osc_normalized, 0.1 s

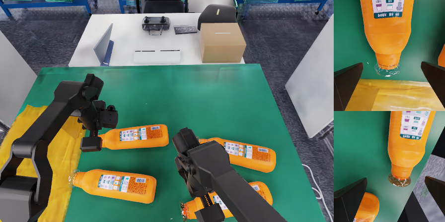R 282 -120 122, -4 0 -100, -94 -35 4, 86. L 488 212 97, 3 3 -100, -99 -11 -3, 86. Camera 143 -54 726, 58 3 -81, 2 -100 -2

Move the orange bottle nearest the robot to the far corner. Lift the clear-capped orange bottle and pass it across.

[-0.024, 0.008, -0.030, -0.022, 0.031, -0.055, -1.00, 0.000, 0.000, 0.000, 0.000, 0.000, 0.000, -1.00]
